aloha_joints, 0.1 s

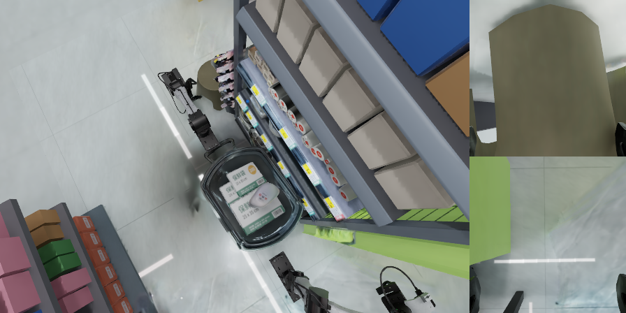R joints -40 89 110 -89 -17 -37, 271 -564 308, 45 1 -89, 1 -100 -1, 98. L joints 90 197 131 -36 50 -67, 128 795 -331, 77 -13 -62, 24 96 10, 98. Camera -72 -36 1316, 11 18 -98, 86 -51 0
[1.576, 3.435, 2.284, -0.632, 0.880, -1.167, 1.00, -0.693, 1.553, 1.911, -1.557, -0.301, -0.640, 1.00]

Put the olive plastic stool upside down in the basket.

[1.540, 3.531, 2.414, -0.614, 0.879, -1.093, 1.00, -0.693, 1.553, 1.911, -1.557, -0.301, -0.640, 1.00]
